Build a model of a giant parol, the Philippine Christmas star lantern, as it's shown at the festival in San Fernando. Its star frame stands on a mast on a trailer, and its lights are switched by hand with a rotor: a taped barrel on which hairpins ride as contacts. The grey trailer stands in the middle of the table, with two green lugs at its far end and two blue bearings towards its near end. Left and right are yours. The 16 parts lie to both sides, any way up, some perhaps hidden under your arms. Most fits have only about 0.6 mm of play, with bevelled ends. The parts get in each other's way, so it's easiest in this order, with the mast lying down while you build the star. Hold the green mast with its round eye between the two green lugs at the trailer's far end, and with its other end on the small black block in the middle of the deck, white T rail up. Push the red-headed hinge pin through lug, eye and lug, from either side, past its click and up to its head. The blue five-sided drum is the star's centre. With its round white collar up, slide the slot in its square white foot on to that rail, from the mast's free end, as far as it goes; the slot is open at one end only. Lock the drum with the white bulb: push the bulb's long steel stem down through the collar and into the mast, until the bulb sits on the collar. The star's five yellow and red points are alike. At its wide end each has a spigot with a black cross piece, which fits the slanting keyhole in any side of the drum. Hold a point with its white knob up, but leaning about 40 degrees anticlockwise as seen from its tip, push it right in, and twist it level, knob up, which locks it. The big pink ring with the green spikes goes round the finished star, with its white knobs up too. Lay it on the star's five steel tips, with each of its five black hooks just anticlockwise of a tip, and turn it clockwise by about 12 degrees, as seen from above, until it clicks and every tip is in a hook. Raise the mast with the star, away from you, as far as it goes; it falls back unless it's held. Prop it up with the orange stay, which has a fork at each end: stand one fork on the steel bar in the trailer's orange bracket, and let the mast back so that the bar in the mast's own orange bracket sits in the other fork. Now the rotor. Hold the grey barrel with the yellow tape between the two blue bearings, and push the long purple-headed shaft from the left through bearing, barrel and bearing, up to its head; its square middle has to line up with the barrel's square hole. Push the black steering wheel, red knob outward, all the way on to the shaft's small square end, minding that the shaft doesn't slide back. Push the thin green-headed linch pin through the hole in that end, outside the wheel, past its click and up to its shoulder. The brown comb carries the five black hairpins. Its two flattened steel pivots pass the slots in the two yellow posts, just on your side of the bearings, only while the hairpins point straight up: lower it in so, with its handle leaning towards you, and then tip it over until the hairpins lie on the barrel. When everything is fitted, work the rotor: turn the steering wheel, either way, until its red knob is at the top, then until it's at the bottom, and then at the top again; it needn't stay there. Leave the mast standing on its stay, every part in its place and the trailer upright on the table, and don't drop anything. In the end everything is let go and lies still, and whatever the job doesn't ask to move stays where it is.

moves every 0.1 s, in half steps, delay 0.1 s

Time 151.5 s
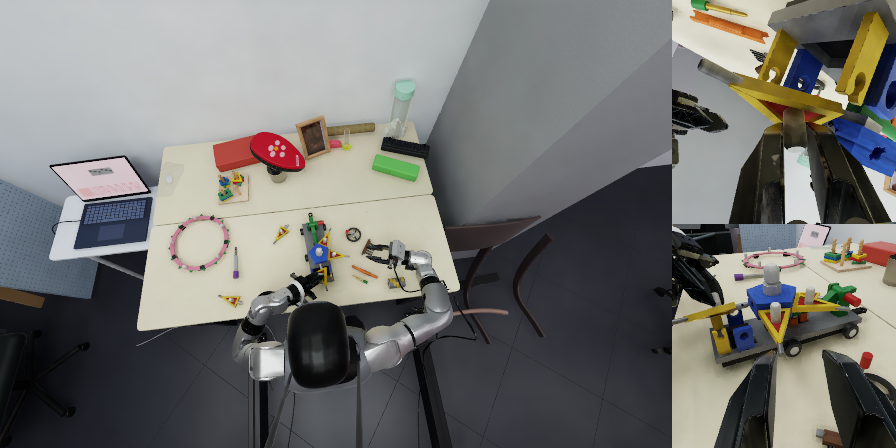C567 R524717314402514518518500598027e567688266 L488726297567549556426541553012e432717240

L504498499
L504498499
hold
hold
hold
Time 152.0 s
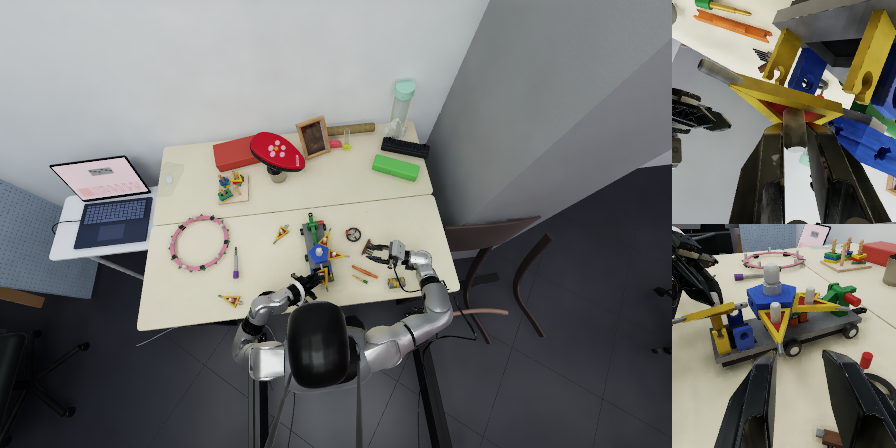C567 R524717314402514518518500598027e567688266 L488725296568548556427542554012e432717240

hold
L500500502
L499498504498500502490
L499498508
L499502506
L497506508
L497504510
L496504514
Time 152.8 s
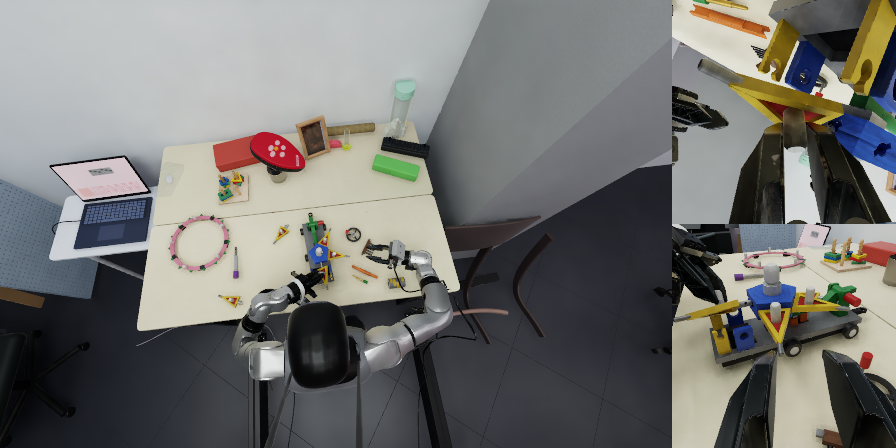C567 R524717314402514518518500598027e567688266 L488725298568548555427542554012e432716242

L494502517
L494500515
L496500516e491488511
L496500518e489488511
L496500516
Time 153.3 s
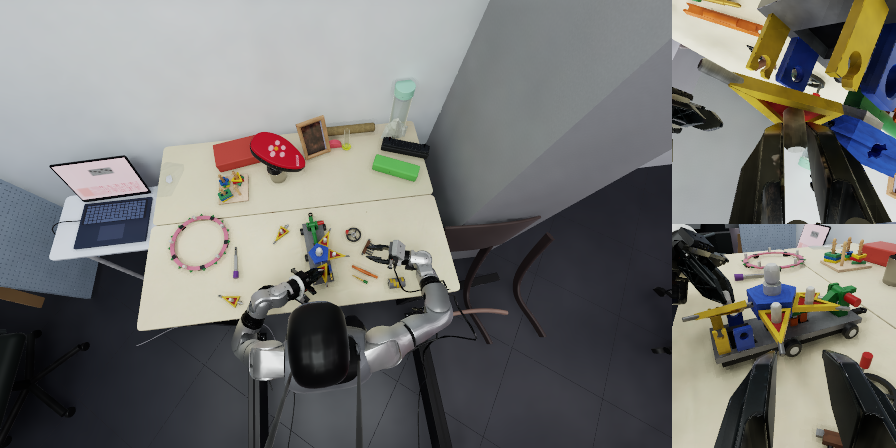C567 R524717314402514518518500598027e567688266 L488725300568549554427542554012e432715244

L494500513
L495500511
L495500509
L500500500
L500500500
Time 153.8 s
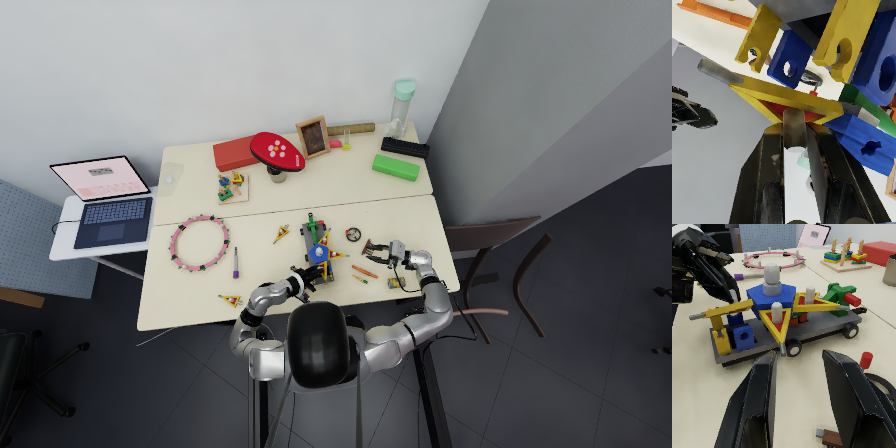C567 R524717314402514518518500598027e567688266 L487725302568549554427542554012e431714246

hold
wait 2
L498498502
L495494505498496498490
L493496505
L491500507
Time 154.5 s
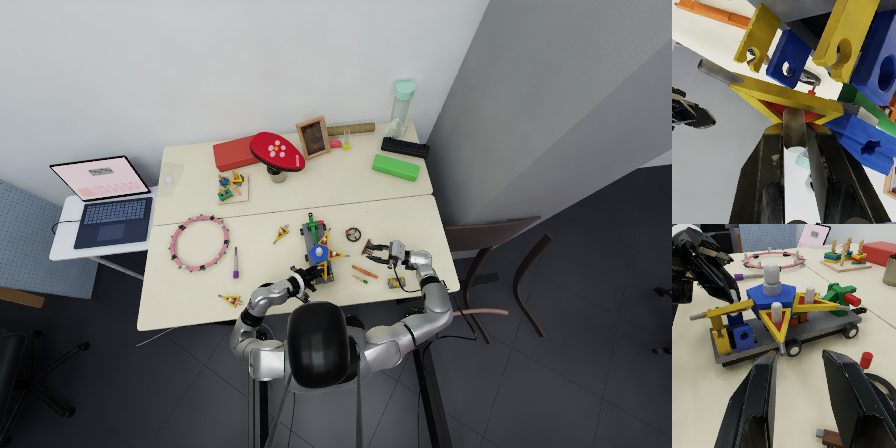C567 R524717314402514518518500598027e567688266 L487725302568549555426542553012e431714246

L495500509
L497500510
L497500510
L497498508
L497498506
